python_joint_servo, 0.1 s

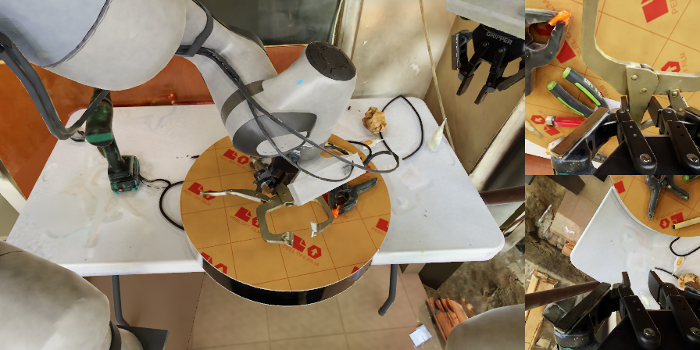R joints 14 -26 -14 -131 -7 107 50, 422 -321 343, -1 0 -100, 73 69 0, 31. L joints -16 -8 -31 -146 18 139 -98, 340 10 148, 20 17 -96, -61 79 1, 32. Camera -116 -4 694, 66 7 -75, 10 -100 -1
right.servo_j([0.246, -0.446, -0.246, -2.295, -0.118, 1.865, 0.874])
right.gripper.move(0.031)
left.servo_j([-0.279, -0.137, -0.538, -2.548, 0.320, 2.423, -1.713])
left.gripper.move(0.032)

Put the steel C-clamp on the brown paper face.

right.gripper.move(0.030)
left.servo_j([-0.273, -0.140, -0.548, -2.608, 0.362, 2.498, -1.716])
left.gripper.move(0.000)
